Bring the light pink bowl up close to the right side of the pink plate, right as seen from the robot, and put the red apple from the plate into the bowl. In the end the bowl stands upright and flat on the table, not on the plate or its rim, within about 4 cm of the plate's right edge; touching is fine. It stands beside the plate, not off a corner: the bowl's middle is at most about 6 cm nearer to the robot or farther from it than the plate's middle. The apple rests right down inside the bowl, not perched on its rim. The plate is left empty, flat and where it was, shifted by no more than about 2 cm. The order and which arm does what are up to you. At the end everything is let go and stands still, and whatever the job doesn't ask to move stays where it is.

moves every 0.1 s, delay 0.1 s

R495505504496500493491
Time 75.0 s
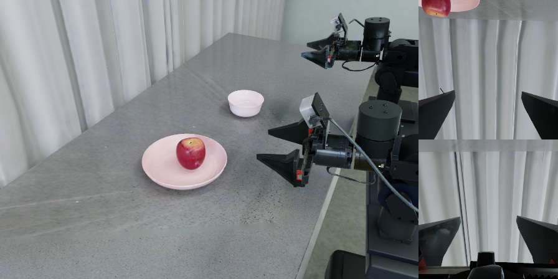C535 R571598506408512538461497408085 L526598387408514536463501407085

R489511507492499487491
R483513511491499486486
R479514513491498486490
R476516516491498486486
R475517516491498486490
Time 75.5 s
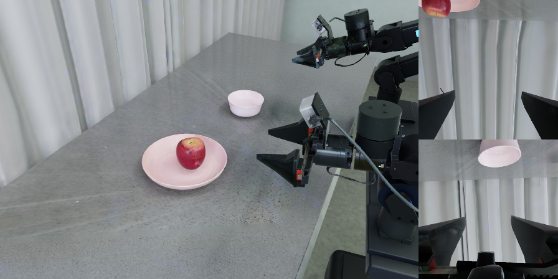C535 R563607512415542533460493408064 L526598387408514536463501407085

R475518516491499486486
R475519516491499485490
R476522516491499485486
R478525515490498484490
R479526514489498483486
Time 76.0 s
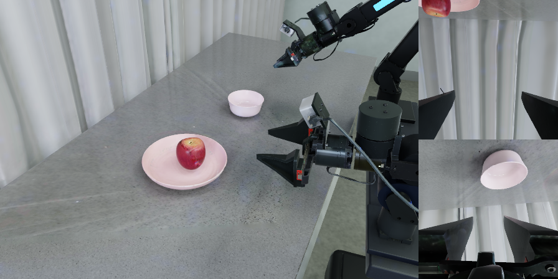C535 R551618520429567524459489409041 L526598387408514536463501407085

R480527512489498483490
R482529510490499483495
R485529509490499484500
R491521506493499488500
R494518503494499490500
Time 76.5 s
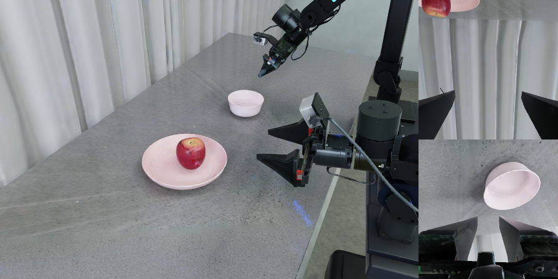C535 R543628526446584512458486411032 L526598387408514536463501407085

R494517502494499490500
R494517501494499490500
R496515501495500491500
R498513500495500492500
R500512500496500493500
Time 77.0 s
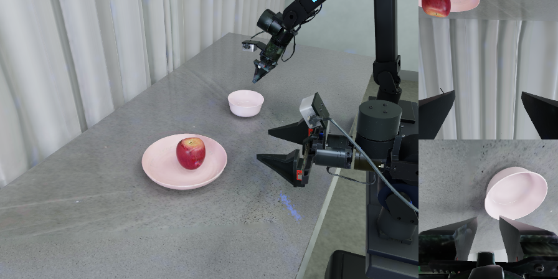C535 R539635527459591504456484411032 L526598387408514536463501407085

R500511499496500493500
R500511499496500493500
R500511499496499493500
R501511499496500493500
R501508499497500495500
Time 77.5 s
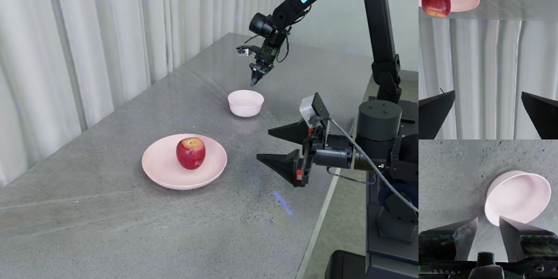C535 R538638528468595498455483412032 L526598387408514536463501407085

R502506499498500497500
R502504499
R501504499
R501504499
R501504500
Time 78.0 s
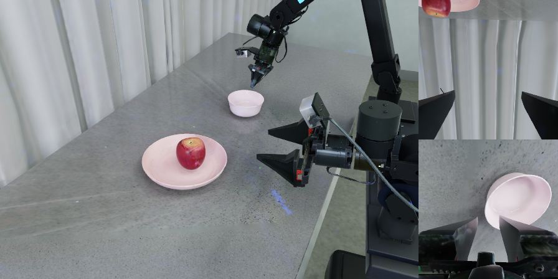C535 R538639527469595497455483412032 L526598387408514536463501407085

R501503500
hold
hold
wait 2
R497511499
R493523498
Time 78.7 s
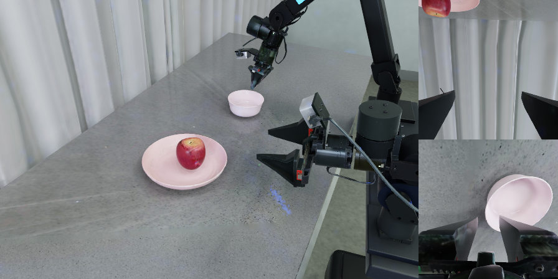C535 R538640527470595497455483412032 L526598387408514536463501407085

R492526499
R493523499
R494516501
R495512501
R497506501501501500468
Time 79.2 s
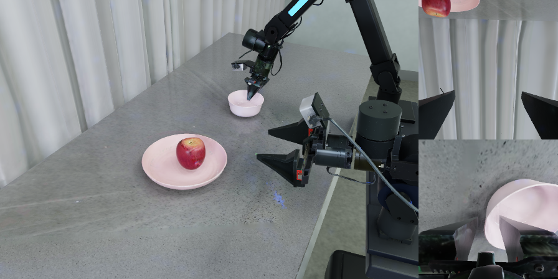C535 R535651527471595496455483412032 L526598387408514536463501407085

R498502501501501500468
R499500501501501500482
hold
hold
hold
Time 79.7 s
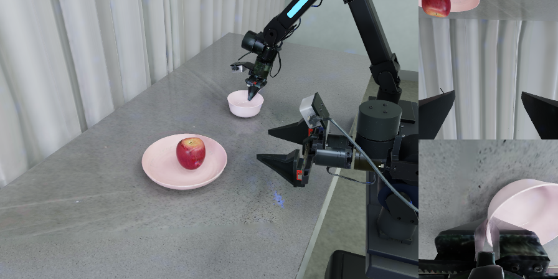C535 R535652526471596496455483412003 L526598387408514536463501407085

R500494501
R500488500
R497480497
R494476495
R497484495
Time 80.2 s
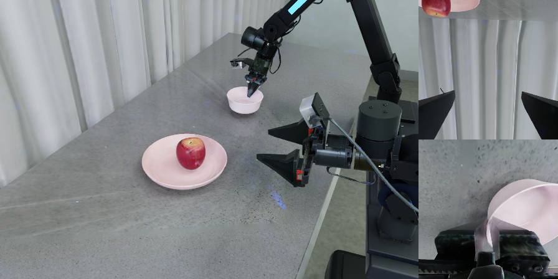C535 R534646526470595497455484412003 L526598387408514536463501407085

R500494498
R502499499
hold
hold
hold
hold
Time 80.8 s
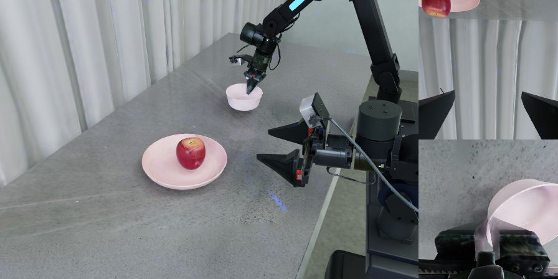C535 R534645525471596497455483412003 L526598387408514536463501407085

hold
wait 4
R488499490500495501497
R477498480500491501497
R481500482500492500497
R482503481499494499497
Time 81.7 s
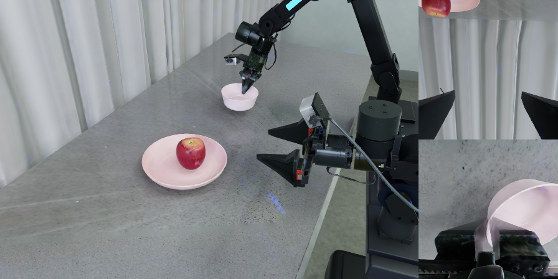C535 R527643520469595495462483409003 L526598387408514536463501407085

R478503480499494499497
R472502473500492499497
R483502481500495499497
R485503484500496499497
R480504482500495498497
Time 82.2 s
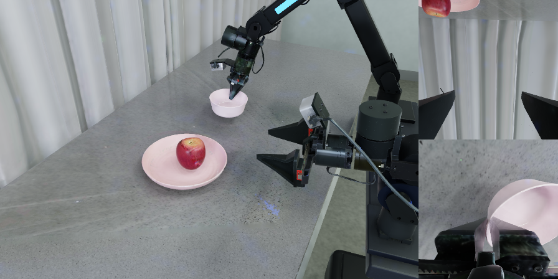C535 R517643512470595492470483406003 L526598387408514536463501407085

R473504475500493499497
R484504481500495499497
R485506484500495498497
R481506484500494498497
R480507480500493499497
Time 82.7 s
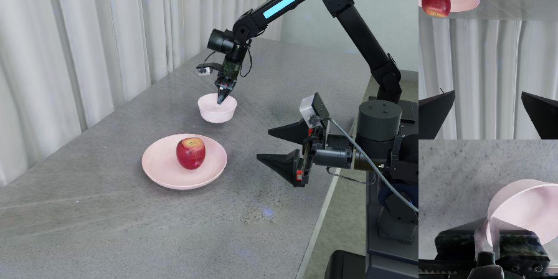C535 R505643503471595490478483404003 L526598387408514536463501407085

R490506485500495499497
R493509490500495499497
R492512492500494499497
R493513492500493499497
R495511490499494498497
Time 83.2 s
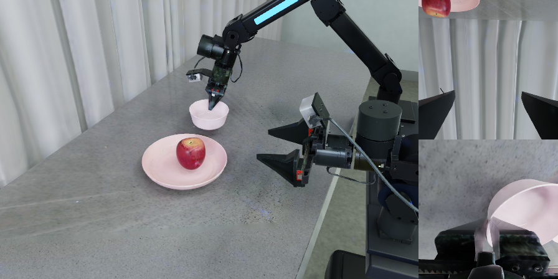C535 R501646499472595488485484402003 L526598387408514536463501407085

R496507493499496499497
R499509496
R501511497
R500512497
R500512497
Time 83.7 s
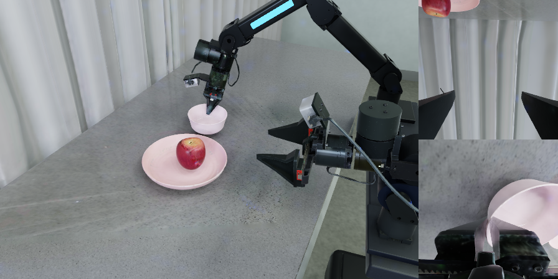C535 R499649497473595487488484402003 L526598387408514536463501407085

R499512497
R500509497
R500506497
R500504497
R500504497
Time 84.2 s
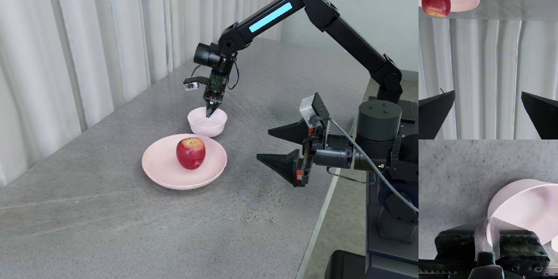C535 R499651497473595487489484402003 L526598387408514536463501407085

R500504497
R500504497
R500504497
R501502499
hold
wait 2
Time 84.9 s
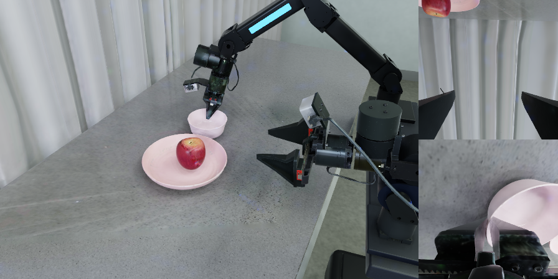C535 R499652496473595486490483402003 L526598387408514536463501407085

hold
R500500501500500500517
R500500501500500500517
R500500500500500500512
hold
hold
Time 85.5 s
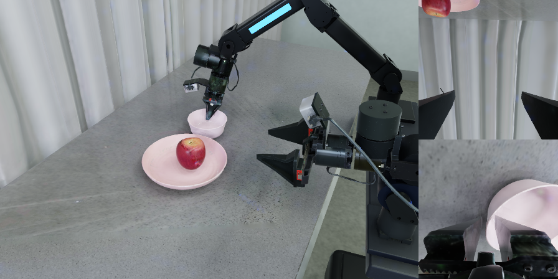C535 R499652496473595486490483402019 L526598387408514536463501407085

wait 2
R502485501500500500515
R504470502500500500515
R503457490502495503522
R502454478503491506515
R500468467504490506521
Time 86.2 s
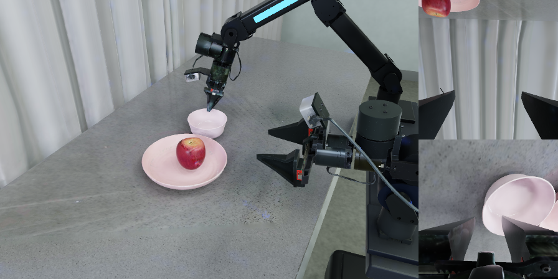C535 R500640494471595486493484402043 L526598387408514536463501407085

R498481463503491505515
R497489465503492505508
R496489466503493506515
R493488466504493507514
R493489465504493507508
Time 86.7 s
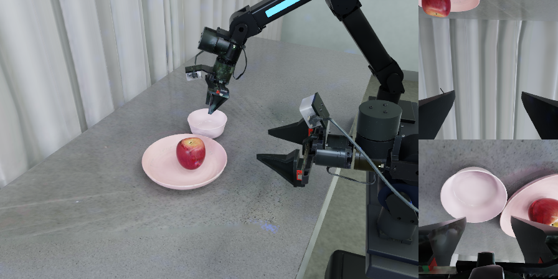C535 R499632475465593486511489401074 L526598387408514536463501407085

R494491464503493506510
R494491464503493506510
R494492464503493506505
R494493465503493507500
R493495468503494507500
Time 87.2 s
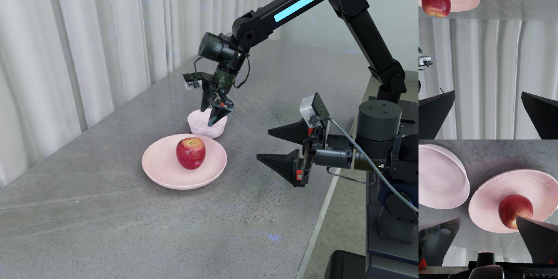C535 R498629456459590485524494403084 L526598387408514536463501407085

R494497474502495506500
R494498479502496504500
R496500488502498502500
R496503492
R495505493
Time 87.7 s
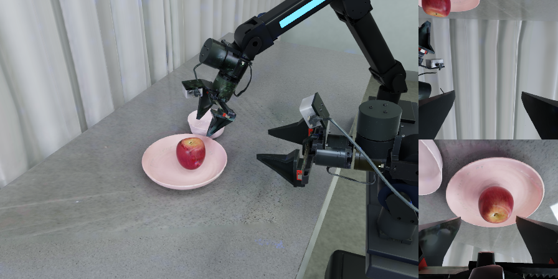C535 R496629447456588484530498405084 L526598387408514536463501407085

R495506492
R495504492
R495503493
R496503494
R496504494
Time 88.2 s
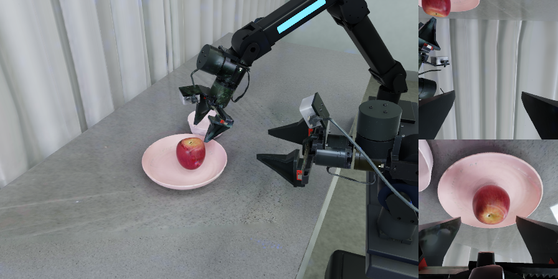C535 R495631444456588484531499405084 L526598387408514536463501407085

R496503495
R497501497
R497500499
R497499500
R498500500
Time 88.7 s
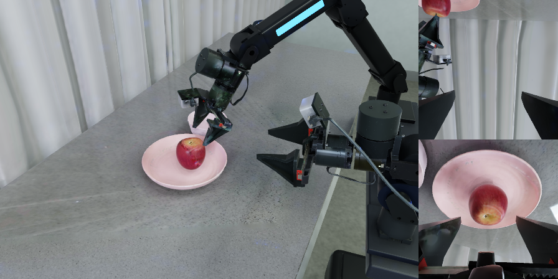C535 R494632442456588484531499405084 L526598387408514536463501407085

hold
hold
hold
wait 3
R493513497
R487526495
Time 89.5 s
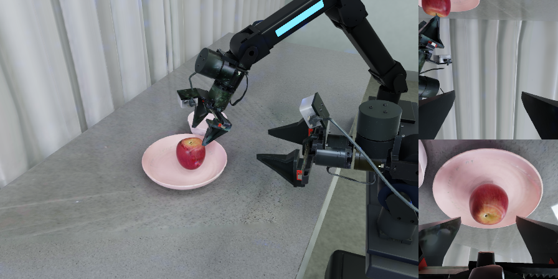C535 R492633442455588485530499405084 L526598387408514536463501407085

R487531495
R488527495
R489516496
R492512497
R496506499499500501479
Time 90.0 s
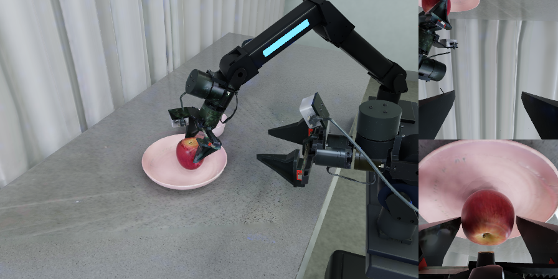C535 R487645440455588485530499405084 L526598387408514536463501407085

R498502500500500501479
R500500500499500500484
R500501500500500500484
R500501500500500500484
R500494500
R501488500
R501477503
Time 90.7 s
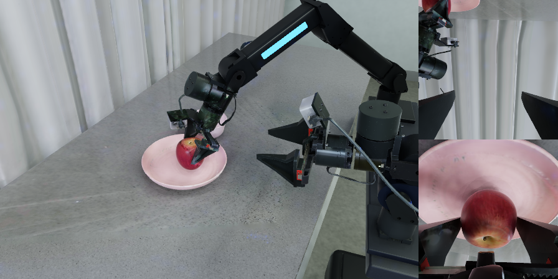C535 R487645440456588486530499405080 L526598387408514536463501407085

R500466504
R498461507
R499463510
R500478508
R499488503
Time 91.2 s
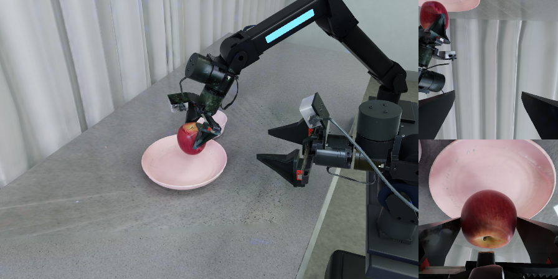C535 R488634443455588486529499404080 L526598387408514536463501407085

R499493499
R498493498
R498493497
R498493497
R498495498
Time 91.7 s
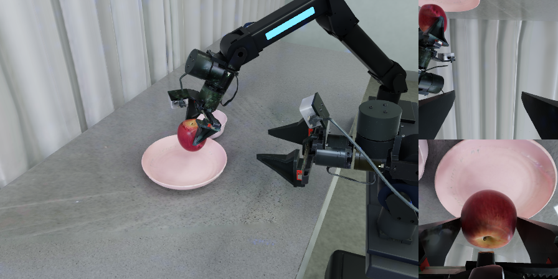C535 R488633443456589486529499404080 L526598387408514536463501407085

R498495499
R499496500
R499498500
hold
hold
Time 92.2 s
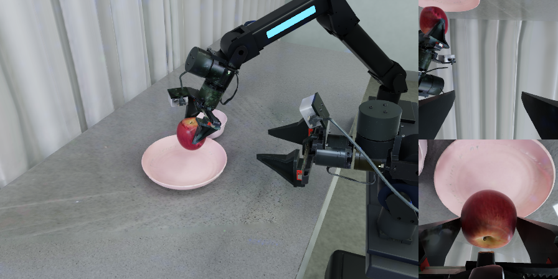C535 R488631443455588485530499404080 L526598387408514536463501407085

hold
R503499515500504500490
R507499530500508500490
R505498526500507500490
R503498527500508501490
R507499529500507500490
R509499536500508500490
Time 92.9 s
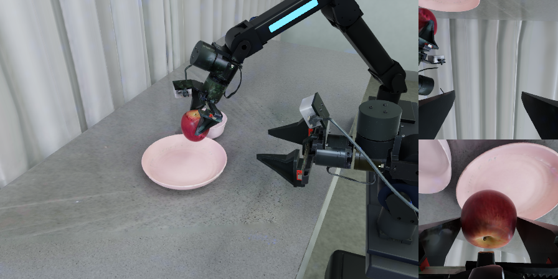C535 R490631453454588489522499402080 L526598387408514536463501407085

R508498541500509500490
R508498539500509500490
R509500537500508500490
R509506536500508500490
R508511535500509501490
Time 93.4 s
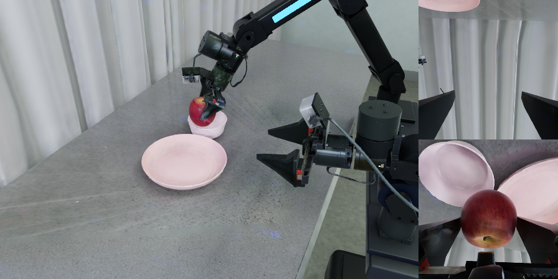C535 R495631472453588495509499400080 L526598387408514536463501407085

R507512530500508501490
R504516519500505500490
R501517510
R501519504
R503519504
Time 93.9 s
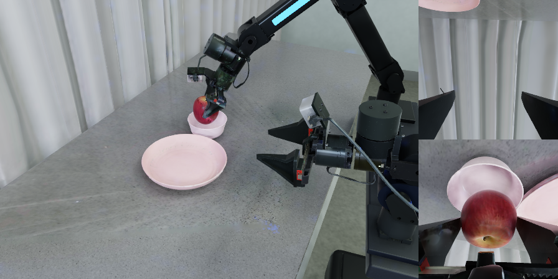C535 R497637482452588499501499400080 L526598387408514536463501407085

R502515503
R500512502
R501512500
R502512500
R502512500
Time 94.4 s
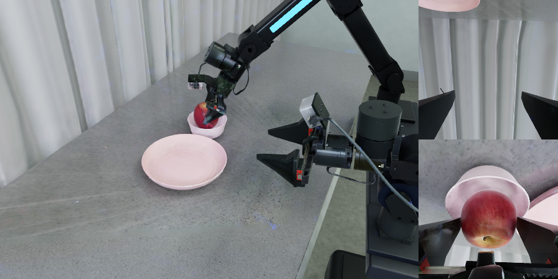C535 R497642483452588499500499400080 L526598387408514536463501407085

R501512500
R502509501
R502506501
R502504500
R502504500
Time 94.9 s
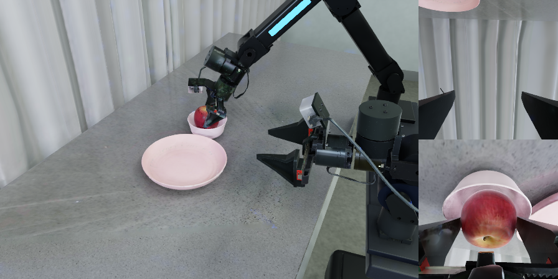C535 R497645483452588499500499400080 L526598387408514536463501407085

R502504500
R502504500
R502503500
R501502500
hold
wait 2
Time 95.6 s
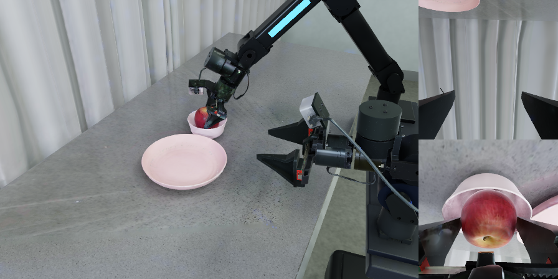C535 R497646483453588499500499400080 L526598387408514536463501407085

hold
R500500501500500500514
R500500501500500500505
hold
R502501500
R502502500
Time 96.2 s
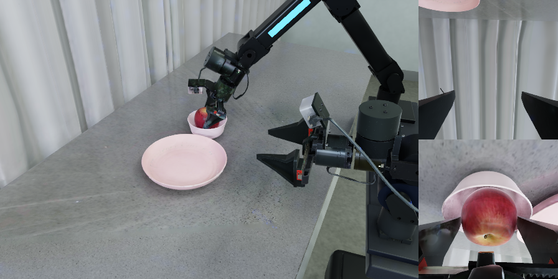C535 R497646483452588499500499400083 L526598387408514536463501407085

R502501500
R505488500
R509475500
R511457500
R513450500
R514455500
R513462500
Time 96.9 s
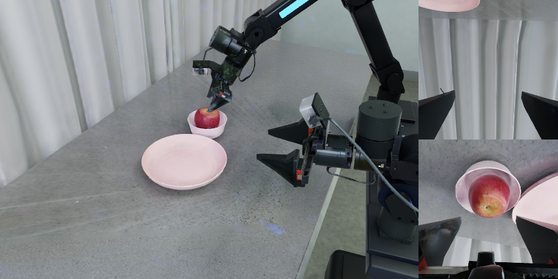C535 R501627483451587499500499400083 L526598387408514536463501407085

R509480499
R504493500
R502501500
hold
hold
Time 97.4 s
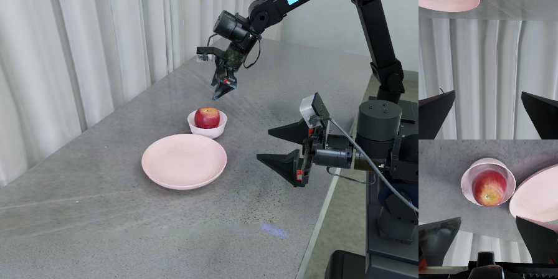C535 R503622483452588499500499400083 L526598387408514536463501407085

hold
hold
hold
hold
hold
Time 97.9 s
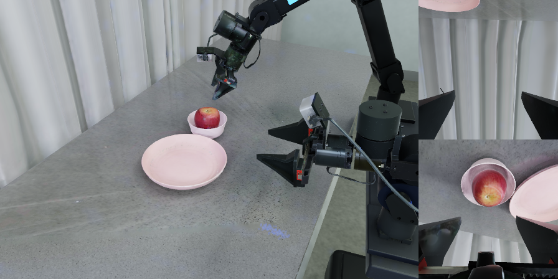C535 R503622483452588499500499400083 L526598387408514536463501407085

hold
hold
hold
hold
hold
